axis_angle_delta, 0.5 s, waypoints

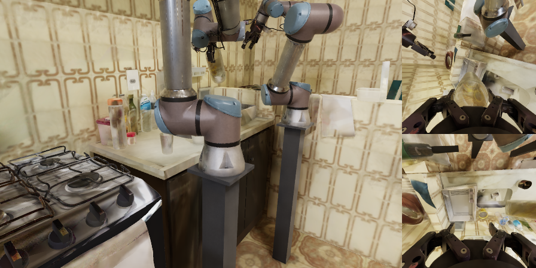R 372 -453 634, 49 -3 -87, 3 100 -1, 88. L 377 -108 585, 30 -73 -61, -24 56 -79, 84. Camera -404 1016 546, 59 -76 -28, -79 -61 0

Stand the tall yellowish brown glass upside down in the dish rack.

left position: -0.5 0.8 1.4; rotation: -0.88 -0.40 -0.26 2.7; gripper: 4.4
